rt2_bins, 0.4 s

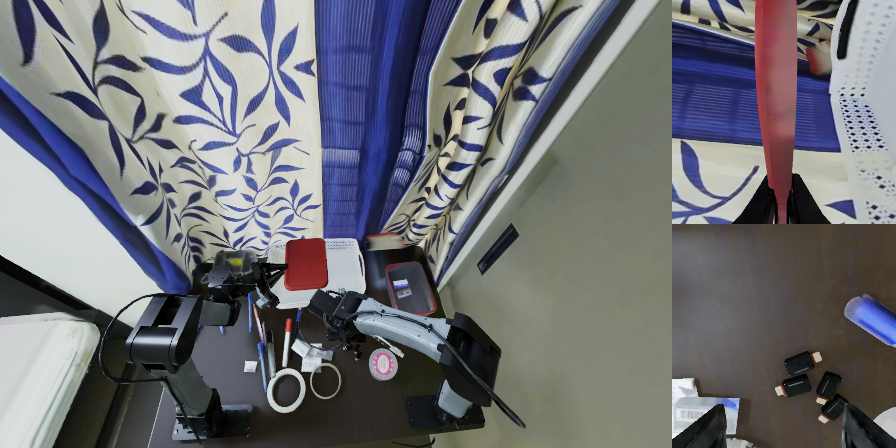R 196 -53 84, 14 -2 -99, -10 -99 1, 58. L 376 134 162, 41 -91 -1, -2 0 -100, 9. Camera -47 -14 901, 63 -2 -78, -4 -100 0

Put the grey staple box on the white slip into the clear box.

0 101 172 114 128 131 109 102 128 128 128 128 128 128 255
